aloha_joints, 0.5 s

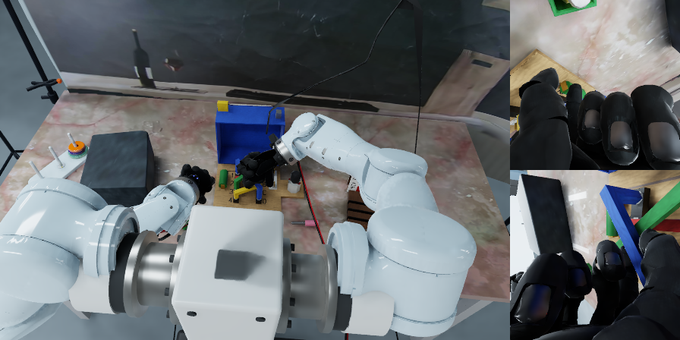R joints -28 -73 4 -45 -138 2 -74, 474 3 70, 41 28 -87, 60 -80 2, 8, tips -21 -132 200, 0 -150 183, -7 -127 124, 12 -123 117, 18 -112 91. L joints 94 -54 -53 -116 90 19 -35, 391 131 79, 14 -22 -96, 99 6 13, 22, tips -6 131 209, 9 151 197, 4 121 123, 13 120 110, 28 119 94. Camera -191 -32 915, 64 2 -77, 7 -100 3
[1.633, -0.936, -0.931, -2.020, 1.562, 0.333, -0.617, 0.25, -0.006, 0.131, 0.209, 0.009, 0.151, 0.197, 0.004, 0.121, 0.123, 0.013, 0.120, 0.110, 0.028, 0.119, 0.094, -0.483, -1.270, 0.065, -0.794, -2.404, 0.031, -1.298, 0.09, -0.021, -0.132, 0.200, 0.000, -0.150, 0.183, -0.007, -0.127, 0.124, 0.012, -0.123, 0.117, 0.018, -0.112, 0.091]

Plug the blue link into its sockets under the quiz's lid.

[1.593, -0.935, -0.972, -2.022, 1.491, 0.294, -0.630, 0.28, -0.005, 0.131, 0.209, 0.009, 0.150, 0.197, 0.004, 0.121, 0.123, 0.013, 0.120, 0.110, 0.028, 0.119, 0.094, -0.485, -1.269, 0.062, -0.797, -2.405, 0.032, -1.295, 0.26, -0.027, -0.126, 0.201, -0.004, -0.156, 0.187, -0.007, -0.127, 0.124, 0.012, -0.123, 0.117, 0.018, -0.112, 0.091]
